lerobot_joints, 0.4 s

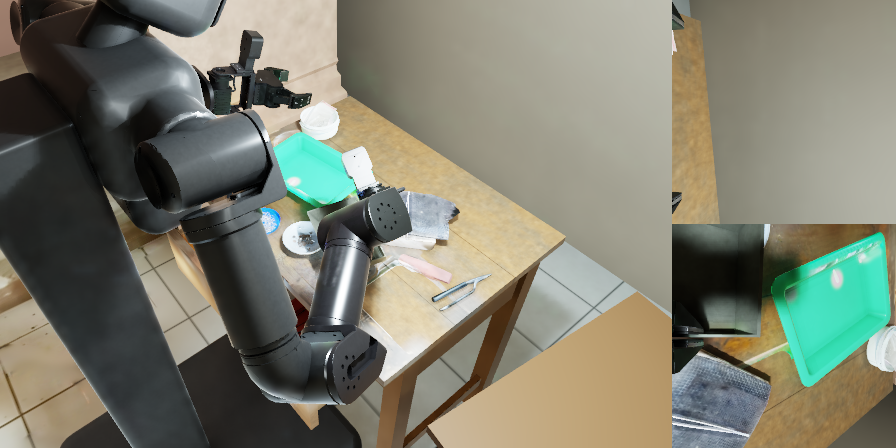R joints 7 -36 25 -127 14 44 47, 379 -109 99, 37 56 -74, 92 -34 20, 2. L joints 22 9 3 -137 8 40 -6, 466 220 228, 96 -15 -25, -16 -99 0, 107. Camera -188 -701 920, 44 54 -72, 77 -63 0
{"right_j1.pos": 7.3, "right_j2.pos": -36.1, "right_j3.pos": 24.7, "right_j4.pos": -127.4, "right_j5.pos": 13.6, "right_j6.pos": 44.3, "right_j7.pos": 47.4, "right_grip.pos": 2, "left_j1.pos": 21.7, "left_j2.pos": 8.5, "left_j3.pos": 2.9, "left_j4.pos": -136.7, "left_j5.pos": 8.2, "left_j6.pos": 39.8, "left_j7.pos": -5.6, "left_grip.pos": 100}

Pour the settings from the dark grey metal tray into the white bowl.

{"right_j1.pos": 12.3, "right_j2.pos": -42.6, "right_j3.pos": 18.6, "right_j4.pos": -126.8, "right_j5.pos": 9.9, "right_j6.pos": 40.0, "right_j7.pos": 51.0, "right_grip.pos": 0, "left_j1.pos": 21.7, "left_j2.pos": 8.5, "left_j3.pos": 2.9, "left_j4.pos": -136.7, "left_j5.pos": 8.2, "left_j6.pos": 39.8, "left_j7.pos": -5.6, "left_grip.pos": 100}
